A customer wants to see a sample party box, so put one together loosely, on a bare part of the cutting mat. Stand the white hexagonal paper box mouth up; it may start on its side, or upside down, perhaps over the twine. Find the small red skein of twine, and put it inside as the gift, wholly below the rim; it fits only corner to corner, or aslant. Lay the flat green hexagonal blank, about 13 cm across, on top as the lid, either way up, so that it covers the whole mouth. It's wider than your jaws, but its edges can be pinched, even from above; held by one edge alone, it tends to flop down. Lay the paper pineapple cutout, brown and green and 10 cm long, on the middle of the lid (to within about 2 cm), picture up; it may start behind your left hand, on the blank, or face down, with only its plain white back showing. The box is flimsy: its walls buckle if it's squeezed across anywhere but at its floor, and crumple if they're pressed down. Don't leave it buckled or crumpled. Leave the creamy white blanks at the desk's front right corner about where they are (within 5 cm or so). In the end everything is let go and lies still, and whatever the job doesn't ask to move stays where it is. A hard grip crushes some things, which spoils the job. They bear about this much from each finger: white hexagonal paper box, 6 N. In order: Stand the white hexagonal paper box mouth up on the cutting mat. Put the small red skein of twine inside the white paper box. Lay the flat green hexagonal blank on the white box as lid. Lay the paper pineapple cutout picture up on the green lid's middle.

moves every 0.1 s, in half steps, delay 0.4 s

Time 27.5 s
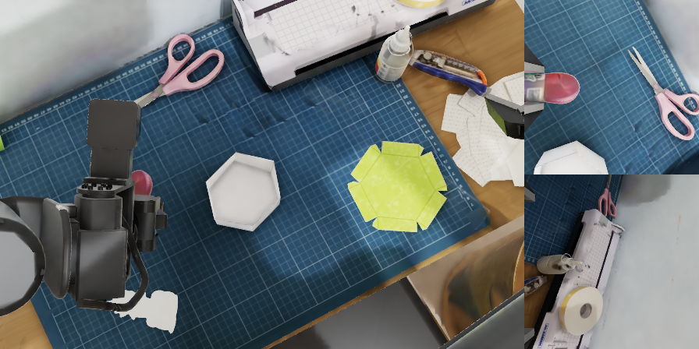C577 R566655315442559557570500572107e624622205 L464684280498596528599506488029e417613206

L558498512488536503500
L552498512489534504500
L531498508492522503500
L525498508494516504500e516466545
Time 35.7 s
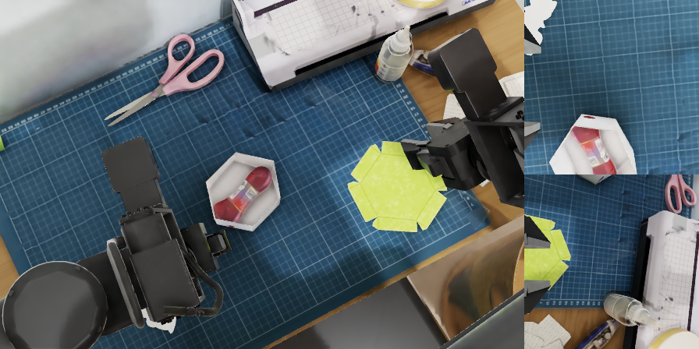C577 R548680299474591532584505555033e619640238 L477690265502599512591493540065e416613202

R487522485491502491500 L490514484498474499500e496496489
R485522486492504494500 L491514482498476499500
R483520485489504495500e503494535 L488512483496476498500
R483520485489504495500e509490546 L489514481496474500500
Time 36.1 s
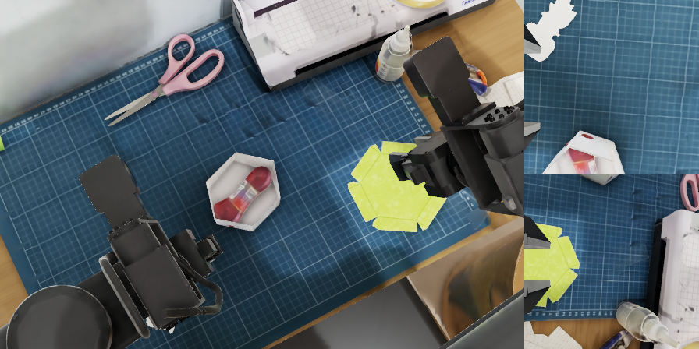C577 R546685295480594526585504552033e622639244 L475693262501600509582494557065e416614198

R488520488493502492500 L490514484496476500500
R485520484490502493500 L493514483496476498500
R485520486489504495500e494498537 L490512484496474498500
R483518490492504494500e499492544 L490512484496476498500
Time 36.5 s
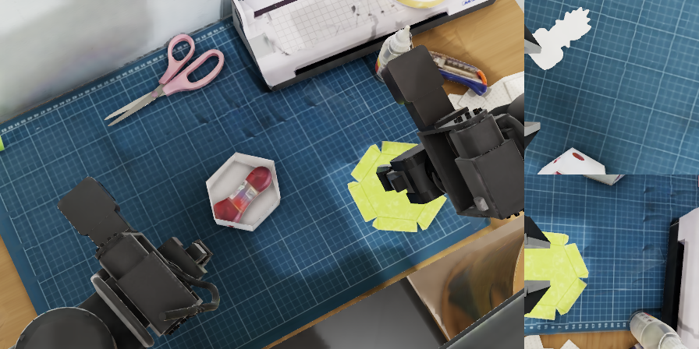C577 R543689293485597520587504549033e622638251 L472695258500600507570495571065e416615195

R492512494495500496500 L494508490498486499500e497494501
R490510493495500497500 L495506491498486499500e496494503
R493512492494502495500e499492530 L493506492500484500500
R489512490494504495500e499490539 L494508490498484499500
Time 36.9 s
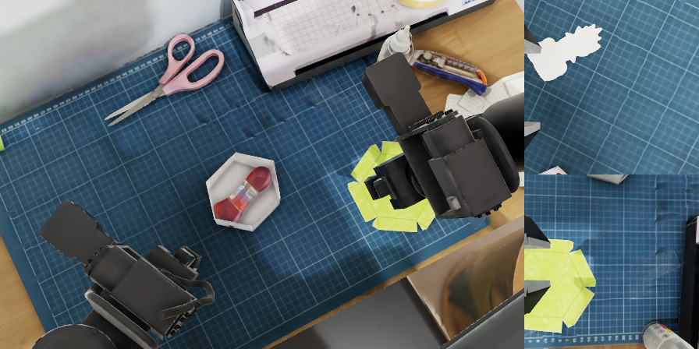C577 R541693290490599514589502546033e621638257 L470698255500600505557496582065e416616193

R492512494495502496500 L494510488498486499500
R492510494 L494506493498488499500
R494508495496502498500e500490529 L496506494498488499500
R494508495495502497500e502486538 L496506494500488500500
